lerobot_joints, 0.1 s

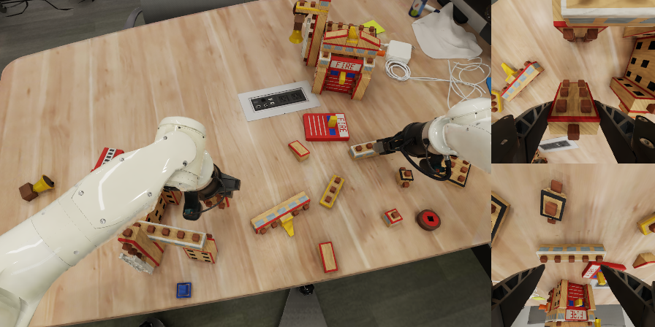R joints 21 -38 -81 -60 -57 -16 -20, 524 -530 90, 50 0 -87, -1 100 0, 89. L joints 16 -74 -7 -77 40 -49 -67, 486 -48 118, 21 -15 -97, 41 91 -5, 63. Camera 171 -46 744, 50 -12 -86, -24 -97 0
{"right_j1.pos": 21.4, "right_j2.pos": -38.2, "right_j3.pos": -80.8, "right_j4.pos": -59.7, "right_j5.pos": -56.8, "right_j6.pos": -15.7, "right_j7.pos": -20.5, "right_grip.pos": 99, "left_j1.pos": 15.8, "left_j2.pos": -74.3, "left_j3.pos": -6.6, "left_j4.pos": -77.0, "left_j5.pos": 40.2, "left_j6.pos": -49.2, "left_j7.pos": -67.1, "left_grip.pos": 70}

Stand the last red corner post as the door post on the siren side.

{"right_j1.pos": 21.3, "right_j2.pos": -38.3, "right_j3.pos": -80.8, "right_j4.pos": -59.7, "right_j5.pos": -56.8, "right_j6.pos": -15.7, "right_j7.pos": -20.5, "right_grip.pos": 100, "left_j1.pos": 17.6, "left_j2.pos": -75.9, "left_j3.pos": -4.1, "left_j4.pos": -76.0, "left_j5.pos": 45.4, "left_j6.pos": -48.2, "left_j7.pos": -65.3, "left_grip.pos": 25}
